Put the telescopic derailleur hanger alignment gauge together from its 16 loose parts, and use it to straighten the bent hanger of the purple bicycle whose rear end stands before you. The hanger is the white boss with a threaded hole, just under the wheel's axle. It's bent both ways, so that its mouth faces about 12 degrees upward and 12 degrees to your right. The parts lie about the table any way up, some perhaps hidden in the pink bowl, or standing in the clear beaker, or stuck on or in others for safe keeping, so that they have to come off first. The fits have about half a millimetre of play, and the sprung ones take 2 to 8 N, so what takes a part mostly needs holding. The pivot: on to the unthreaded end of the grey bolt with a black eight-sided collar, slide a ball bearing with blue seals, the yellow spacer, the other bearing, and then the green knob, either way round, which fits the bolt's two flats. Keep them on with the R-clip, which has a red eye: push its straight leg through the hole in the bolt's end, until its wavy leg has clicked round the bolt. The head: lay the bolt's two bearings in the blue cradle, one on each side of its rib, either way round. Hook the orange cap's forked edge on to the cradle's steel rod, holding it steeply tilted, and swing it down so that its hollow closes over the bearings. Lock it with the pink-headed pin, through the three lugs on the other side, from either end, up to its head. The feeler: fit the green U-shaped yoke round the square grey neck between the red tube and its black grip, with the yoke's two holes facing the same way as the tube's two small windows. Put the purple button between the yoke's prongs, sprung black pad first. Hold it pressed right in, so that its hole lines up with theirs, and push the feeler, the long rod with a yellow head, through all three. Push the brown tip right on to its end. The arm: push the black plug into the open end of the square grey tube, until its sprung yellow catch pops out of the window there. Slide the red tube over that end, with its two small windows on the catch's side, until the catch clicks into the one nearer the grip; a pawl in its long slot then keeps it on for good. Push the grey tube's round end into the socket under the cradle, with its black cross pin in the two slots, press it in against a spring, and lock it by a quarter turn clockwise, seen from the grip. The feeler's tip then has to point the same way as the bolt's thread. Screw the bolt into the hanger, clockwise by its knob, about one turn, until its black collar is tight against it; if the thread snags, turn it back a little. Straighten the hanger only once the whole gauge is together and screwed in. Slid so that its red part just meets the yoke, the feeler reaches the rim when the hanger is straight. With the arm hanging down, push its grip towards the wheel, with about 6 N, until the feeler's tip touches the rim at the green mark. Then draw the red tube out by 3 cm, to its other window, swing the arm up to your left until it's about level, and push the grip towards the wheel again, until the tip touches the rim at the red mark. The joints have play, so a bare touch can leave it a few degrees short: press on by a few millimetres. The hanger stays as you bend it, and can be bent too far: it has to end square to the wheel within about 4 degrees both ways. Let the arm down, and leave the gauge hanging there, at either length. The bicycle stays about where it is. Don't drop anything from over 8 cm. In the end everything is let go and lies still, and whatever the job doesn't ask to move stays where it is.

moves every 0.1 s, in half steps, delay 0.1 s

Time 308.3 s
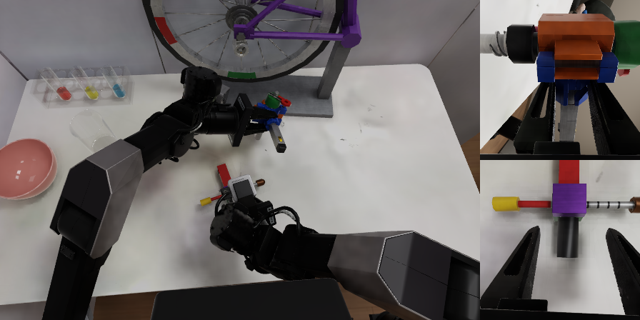C565 R499663300475570567594502534057 L519642340592535519528410533030

R498510494
R500502500
hold
hold
R504512508502502500484
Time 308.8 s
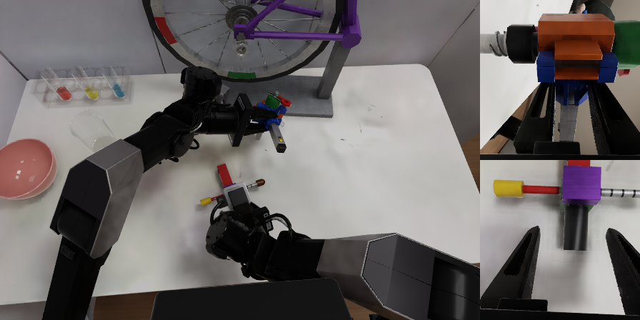C565 R498665298475571566594500535057 L519642340592535519528410533030

R505522516502502500484
R505520514500502500491
R505526512
R501524512
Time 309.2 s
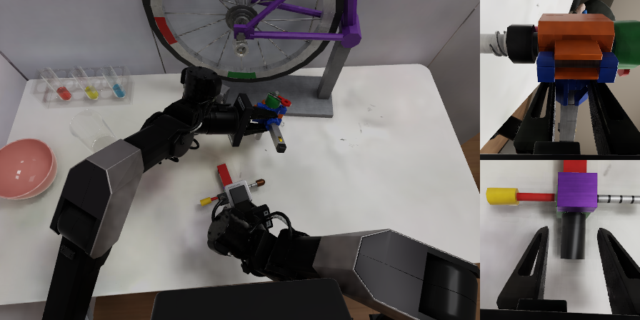C565 R498666300475569568594501534041 L519642340592535519528410533030

R501524510
R503524510498502498500
R502518508
R500516508
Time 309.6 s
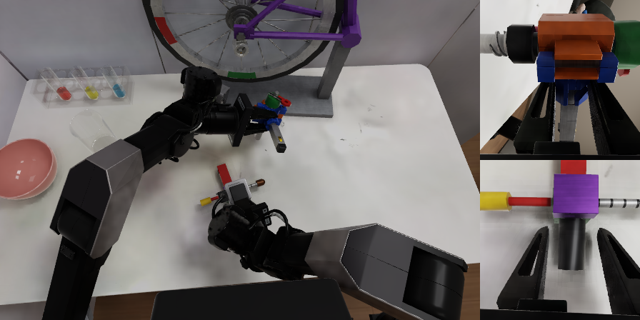C565 R498669302476569568594500533041 L519642340592535519528410533030

R495512510
R493512512
R496508508
R498506506
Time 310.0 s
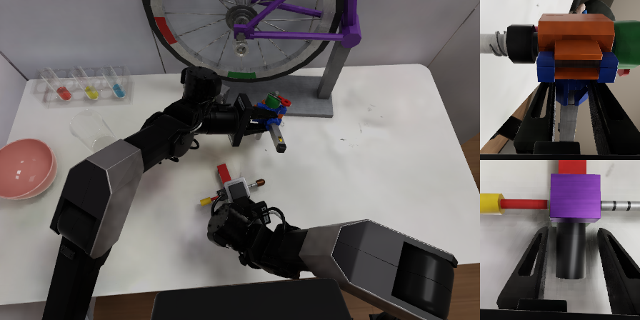C565 R498672304477570568594500533041 L519642340592535519528410533030

R498504502500500502460
R498502502502500502460
R500502500500500500474
R500502500500500500478
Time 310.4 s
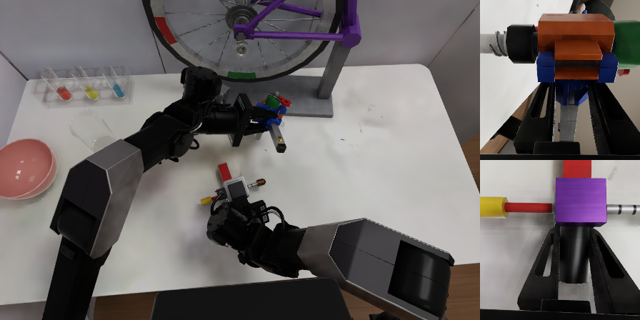C565 R497672304476569568594501533023 L519642340592535519528410533030

R500500500500500500478
R500502500500500500478
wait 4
R498484498 L494480504502500496490
R498468494 L489460509506498494490
R504440494498502508490 L485414515513498485490
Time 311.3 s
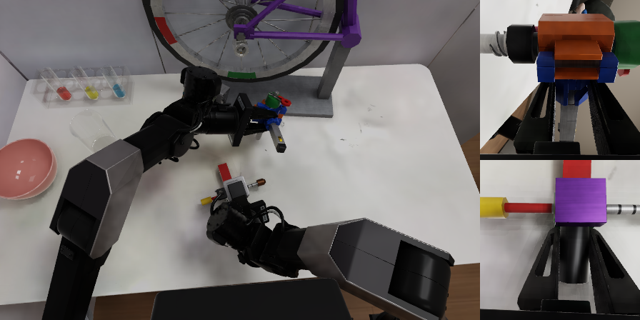C565 R498672304477570568594500533023 L519641340592534519527409532030

R508416498497504518490 L481380519519498479490
R514394495492508546490 L481386517521498481490
R527386487487512565490 L485408511517498485490
R545380484482514575490 L494454506506500492490
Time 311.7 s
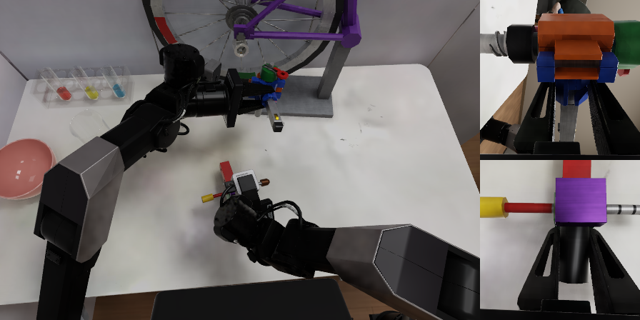C565 R499661301467571562594518529023 L516622344595521523516404522030

R549374483482514583490 L498486502
R551368483484516585490
R555368483484518583490 L500506500
R555370481482518583490 L500506500
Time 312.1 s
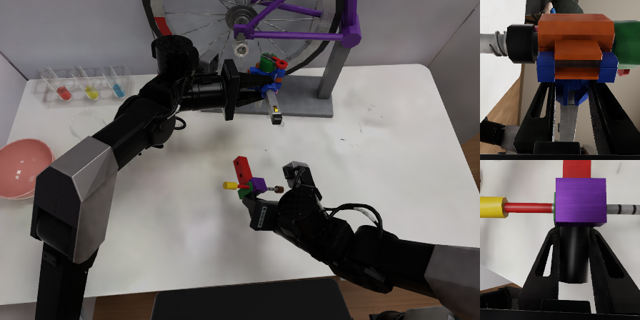C565 R507643296439557554573568512023 L516617344595518524514403519030

R555372479484516583490 L500506500
R555374479484516583490 L500506500
R557378477484516581490 L500504500
R549396481488514567490
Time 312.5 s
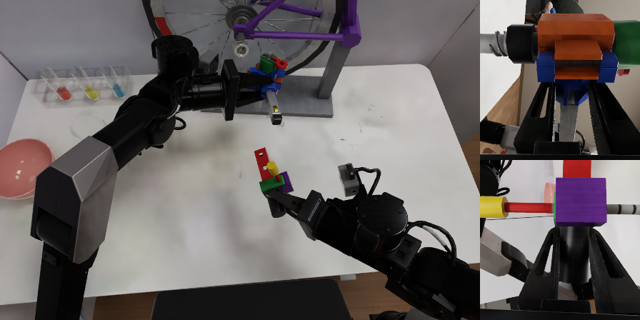C565 R515623292421528555526596488023 L516617344595518524514403520030

R541410482493512558490
R522444507498506536490
R506472532503502516490
R500490538
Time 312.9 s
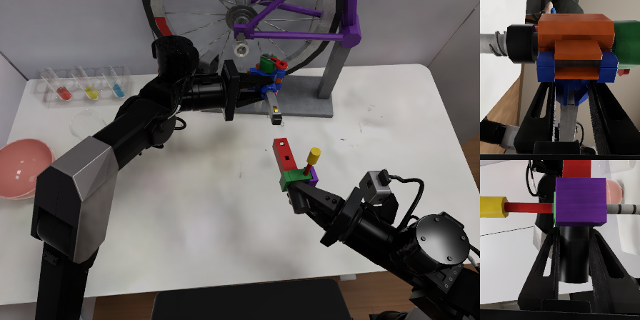C565 R521610291419505558493598482023 L516618344595519524514403520030

R498502534
R499500518
R499492510
R500488504
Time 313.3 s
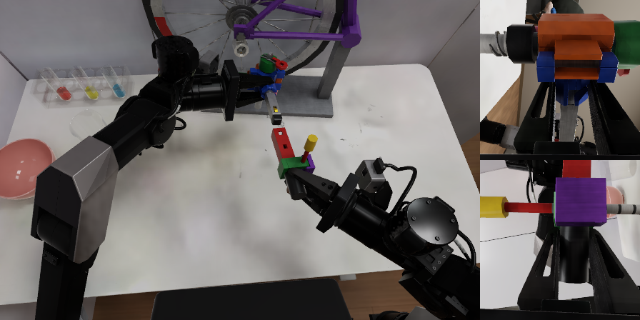C565 R520612296420506559493598480023 L516618344595519524514403520030

R500486502
R500486500
R500486500
R500490500
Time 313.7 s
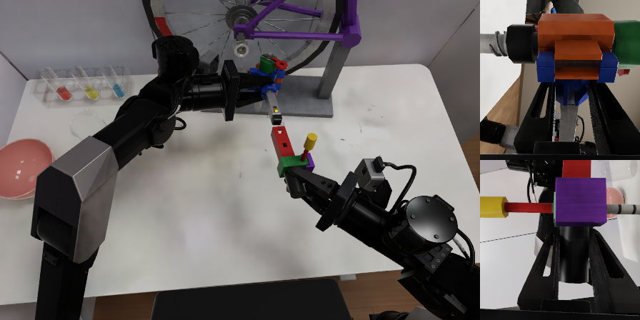C565 R520611296420505559492598481023 L516618344595519524514403520030

R502492498
R502496498
hold
hold
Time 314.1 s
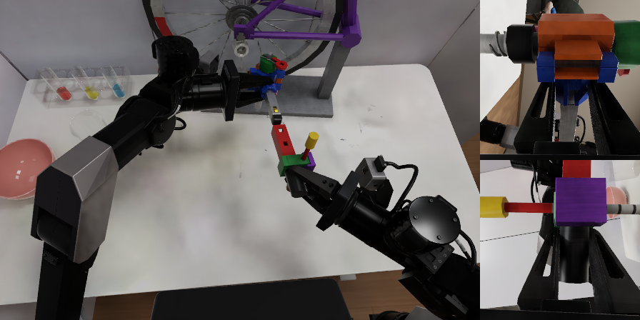C565 R520610296420504559491598482023 L516618344595519524514403520030

hold
R500498504502502498490
R502494508
R499496510
R499500510
R498504506
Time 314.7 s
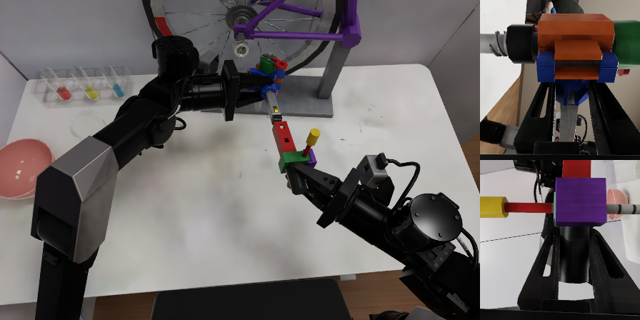C565 R520609297420504560491598482023 L516618344595519524514403520030

R498504504
R498504504
hold
hold
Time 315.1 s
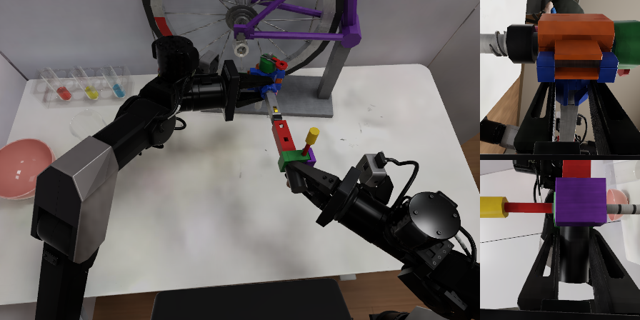C565 R520609298420504560491598482023 L516618344595519524514403520030

hold
hold
hold
R498498500500500502490
R496496500
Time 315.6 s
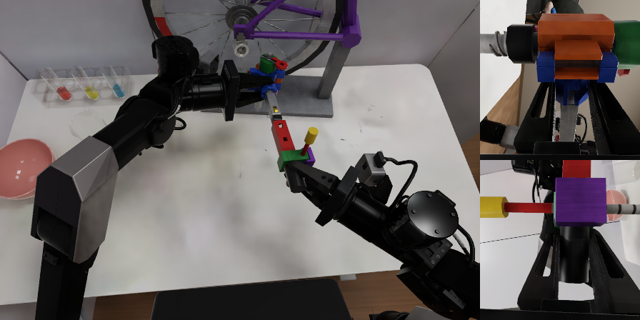C565 R520610298420504560492598482023 L516618344595519524514403520030

R498498504
R500500508
R499504512
R499504512
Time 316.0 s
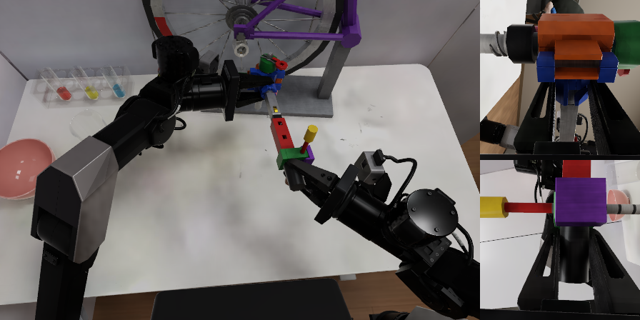C565 R519609299420503560491598483023 L516618344595519524514403520030

R499504512
R499502512
R501502510
R502500508
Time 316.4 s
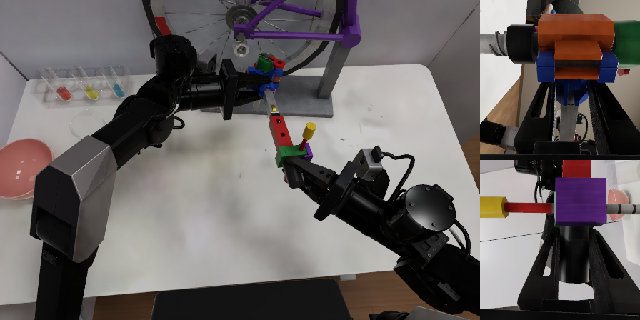C565 R519609300419503559491598483023 L515618345595519525514403520030

R502500506
R502498506
R502498506 L504500498
R502498506 L502500498
R502500504 L502500496
R502500504 L502498496
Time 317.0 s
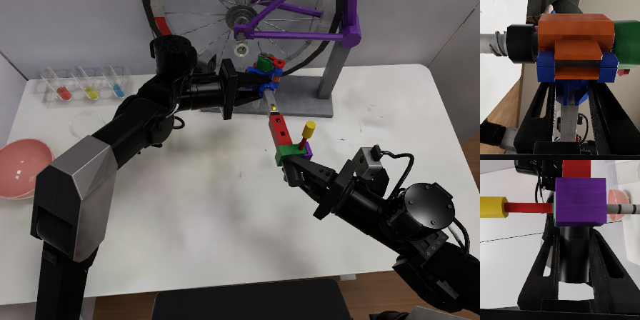C565 R519609300419503559491598483023 L515618345595519525514403520030

hold
L502498496
L502498498
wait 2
R500500494
R501502490
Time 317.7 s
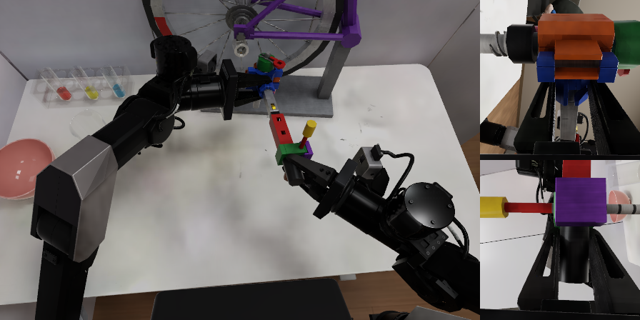C565 R519609301420503560490598483023 L515618345595519525514403520030

R501502484
R501504482
R503502482
R501502484 L496500504
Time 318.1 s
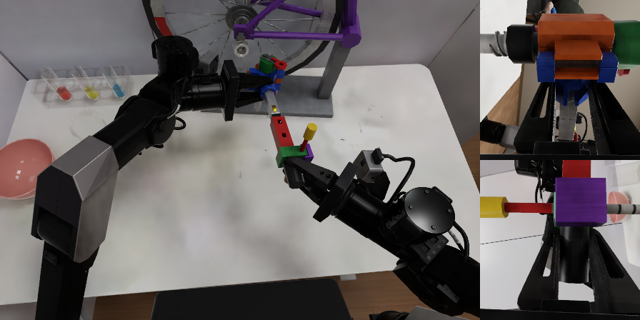C565 R519609300420503561490598483023 L515618344595519523514403520030

R501504484 L494500506
R499504488 L496500506
R499504488 L496500506
R499504490 L496500506
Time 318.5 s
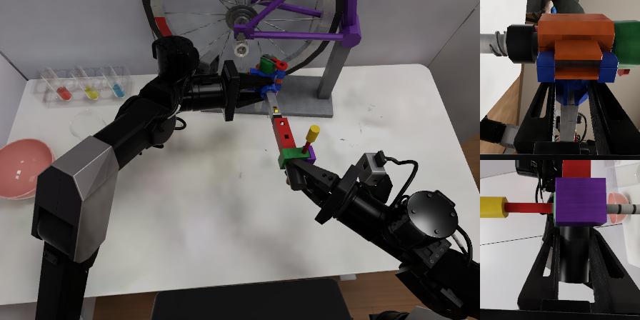C565 R520609299421503561490598483023 L516618344596519523514403520030

R499504490 L496500506
R499502490 L498500504
R497502490
R496502492
R498502496
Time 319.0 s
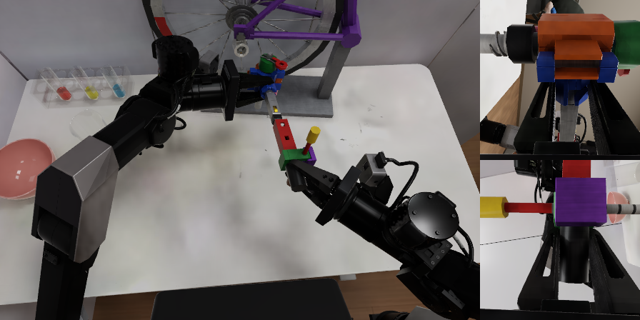C565 R520610298421503561491598483023 L516618344595519524514403520030

hold
hold
hold
hold
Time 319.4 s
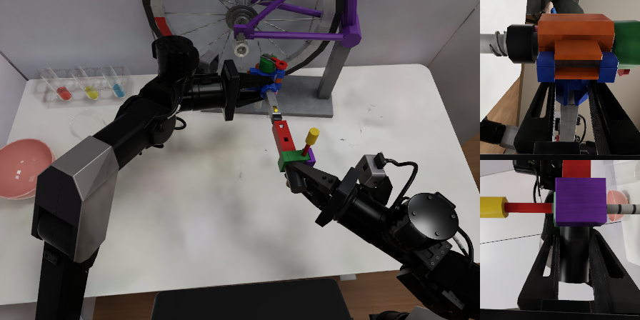C565 R520610298421503561491598482023 L516618344595519524514403520030

R500498504
R500498508498502502490
R499496510
R497498510
R498498508
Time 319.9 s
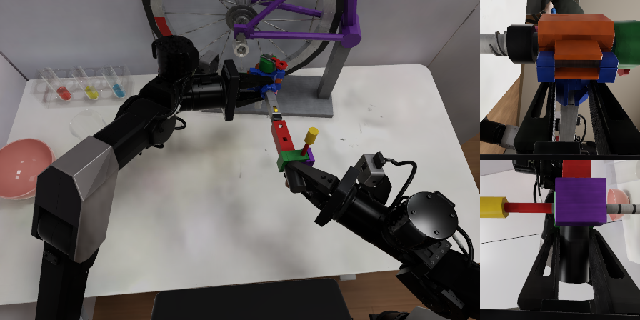C565 R520610298420503560490598482023 L516618344595519524514403520030

R500498506
R500498504
R500500504
hold
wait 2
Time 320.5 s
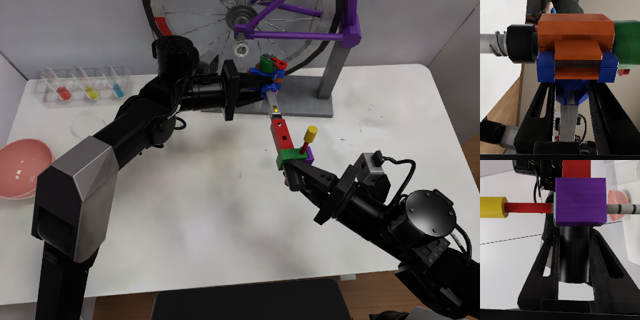C565 R519610299420504560490598482023 L516618344595519524514403520030

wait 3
R502500502
hold
R500500504
R500500506
R500502508
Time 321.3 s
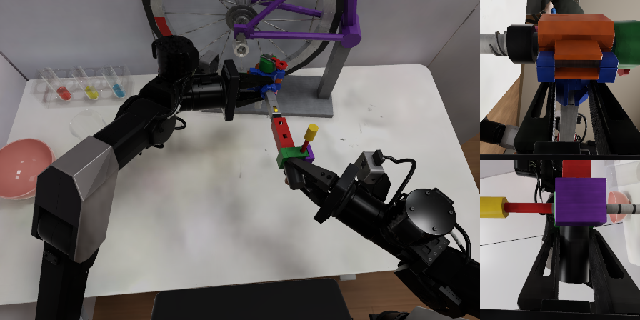C565 R520609300421503561490598482023 L516618344595519524514403520030

R498502508
R497502510
R497502510
R500502508
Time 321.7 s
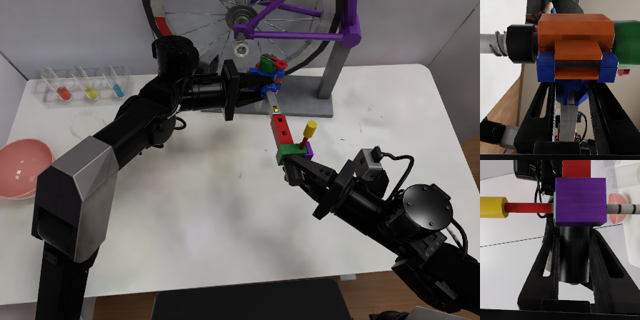C565 R519610301421503561490598482023 L516618344595519524514403520030

R500502504
hold
hold
hold
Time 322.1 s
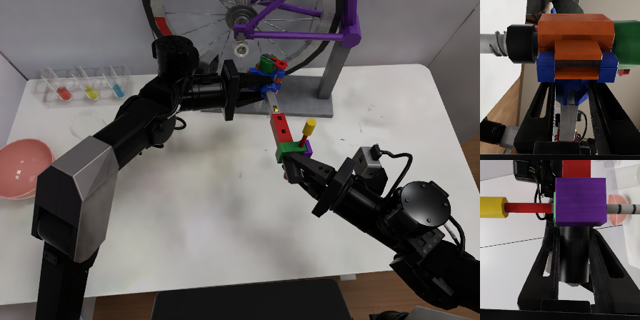C565 R519610302421503561490598482023 L516618344595519524514403520030

hold
R498500502
R498500506
R497502516
R497504524
R497506528 L502500498
R497508528 L502500496
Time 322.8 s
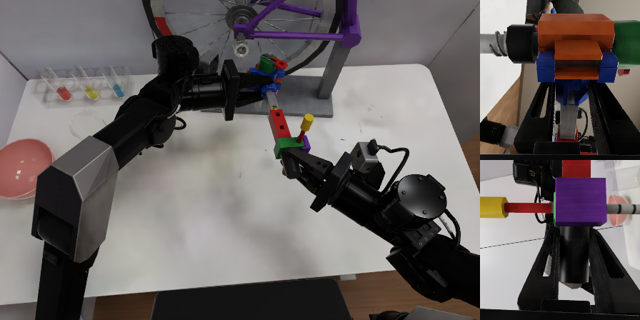C565 R519610305420503560490598482023 L515618345595519524514403520030

R499508524 L509498490500504498490
R503506520 L513496483500506498490
R505506516498506500490 L517494479500508498490
R505506514498506498490 L517494475498510498490
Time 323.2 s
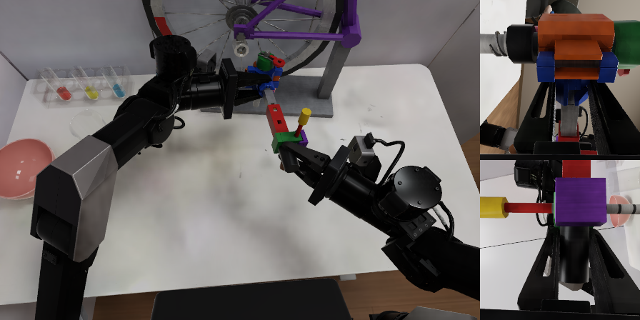C565 R518611307420503560490598482023 L515618345595518525513403520030

R505506510 L515492477498508498490
R505506510498504498490 L513490481500506498490
R505506510498506498490 L515490477500508498490
R505508510498506498490 L515488475500510498490
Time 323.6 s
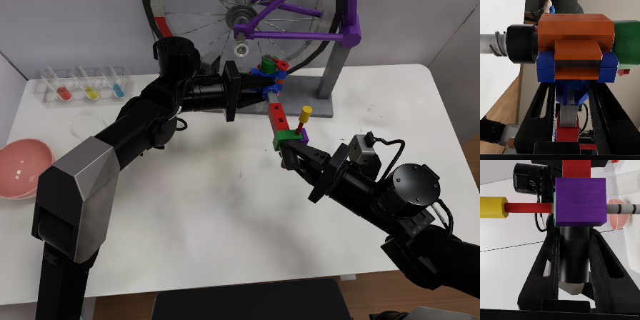C565 R519611309421503561490598481023 L517618343596518522513403520030

R504508508 L511488483500506498490
R504508506 L509488484
R504506506 L507488488
R502506506 L504490492
